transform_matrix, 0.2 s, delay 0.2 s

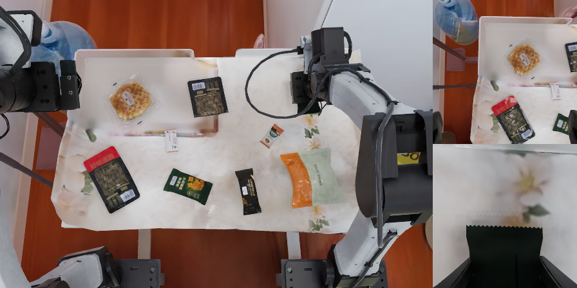R 422 -196 20, 40 5 -91, 11 -99 0, 47. L 285 272 311, 51 0 -86, 2 -100 2, 98. Camera 1 1 864, 32 1 -95, 0 -100 -1
right matrix: 0.908 0.111 0.404 0.422 0.100 -0.994 0.047 -0.196 0.407 -0.002 -0.913 0.020; gripper: 0.047
left matrix: 0.859 0.024 0.512 0.285 0.030 -1.000 -0.003 0.272 0.512 0.017 -0.859 0.311; gripper: 0.098

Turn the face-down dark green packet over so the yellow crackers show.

right matrix: 0.847 0.020 0.532 0.432 -0.077 -0.984 0.159 -0.181 0.527 -0.176 -0.832 0.074; gripper: 0.042
left matrix: 0.795 0.093 0.599 0.331 0.211 -0.969 -0.129 0.251 0.568 0.229 -0.790 0.297
